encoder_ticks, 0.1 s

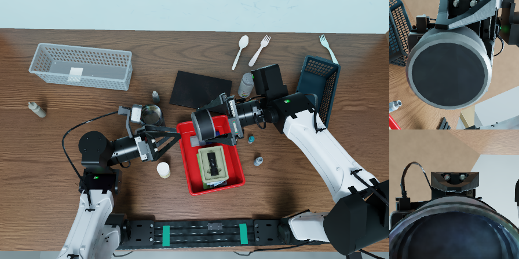R joints 20 89 69 -41 -68 91, 260 5 256, -13 94 -32, -83 -28 -48, 79. L joints -1 56 20 36 71 -62, 230 86 265, 32 -95 0, -47 -16 87, 92. Camera 4 45 891, 36 -2 -93, -1 -100 2
2273,3055,2829,1585,1277,3085,79,2032,2681,2281,2456,2851,1343,92

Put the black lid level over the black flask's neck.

2273,3039,2818,1593,1267,3090,68,2032,2681,2281,2456,2851,1343,92
